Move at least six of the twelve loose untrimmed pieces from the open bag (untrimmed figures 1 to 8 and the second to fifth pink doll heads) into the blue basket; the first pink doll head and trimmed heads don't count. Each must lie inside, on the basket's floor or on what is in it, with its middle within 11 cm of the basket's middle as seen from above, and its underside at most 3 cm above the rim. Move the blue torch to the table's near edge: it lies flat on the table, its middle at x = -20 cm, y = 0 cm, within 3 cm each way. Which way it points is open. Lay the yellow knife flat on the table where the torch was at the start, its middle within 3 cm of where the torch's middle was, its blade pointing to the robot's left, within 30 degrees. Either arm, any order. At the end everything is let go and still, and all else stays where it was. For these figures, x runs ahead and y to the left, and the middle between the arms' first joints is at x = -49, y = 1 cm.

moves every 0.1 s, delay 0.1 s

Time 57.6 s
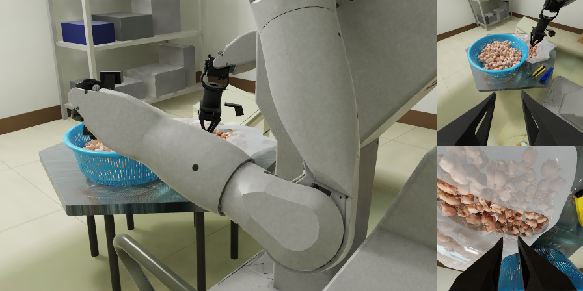C521 R489621587484599500502500400027e595531621 L446581489502553585600499498046e532581386

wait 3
R503500502500504500500
R505500505499508499500
R511500512499518496500
R513499518499526495500
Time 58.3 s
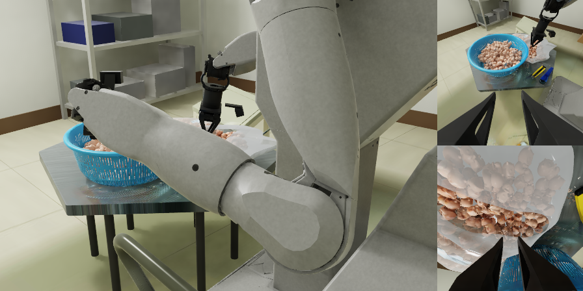C521 R490622588486599500494499400027e595531620 L446581489502553585600499498046e532581386

R515499521499526495500
R515500519499524495500
R510501513499516496505
R505503508500508498505
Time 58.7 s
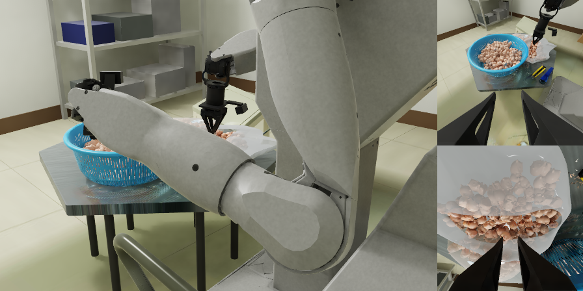C521 R495621594493600503461500408028e598532620 L446581489502553585600499498046e532581386

R503505504
R502505501
R502504500
R501501501
